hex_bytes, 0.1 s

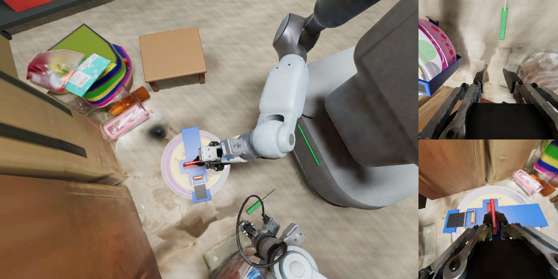R -48 692 70, -68 72 -11, -17 -1 99, 10. L 122 765 -155, -20 98 9, 62 19 -76, 39. Camera 937, 0 98 21, 100 0 0

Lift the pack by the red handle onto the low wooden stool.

84E8FE7C97DA80A816FFF8008008008008008009A3
